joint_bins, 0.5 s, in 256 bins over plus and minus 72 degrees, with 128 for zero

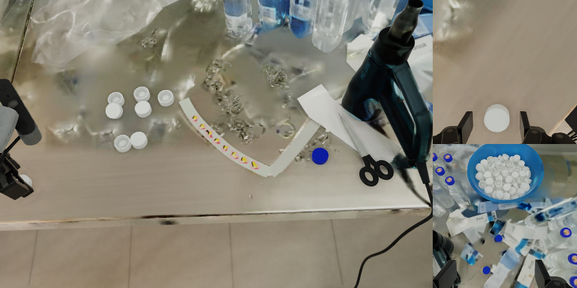R joints -6 -62 -5 -159 0 124 -9, 354 -440 388, 47 -1 -88, 0 -100 1, 89. L joints -3 -4 11 -171 8 166 56, 306 420 21, -2 0 -100, -83 -56 1, 57. Camera -17 8 700, 47 7 -88, -3 -99 -10

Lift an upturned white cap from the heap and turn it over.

128 128 128 128 128 128 128 253 117 122 122 136 122 114 124 166
